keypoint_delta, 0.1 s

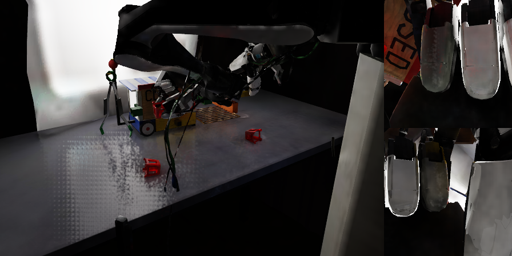R 197 303 1060, -17 98 6, 46 13 -88, 14, tips 41 90 66, 42 50 71, 27 74 5, 41 73 -7, 56 69 -19. L -87 300 859, -30 92 26, -43 -38 82, 32, tips 34 -102 74, 36 -44 77, 19 -74 13, 33 -75 -2, 47 -74 -14. Camera 412, 0 38 92, 100 0 0

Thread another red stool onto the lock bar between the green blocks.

R500500500506502488494498512t500500500i500500500 L498502510513511477485488530t500500500
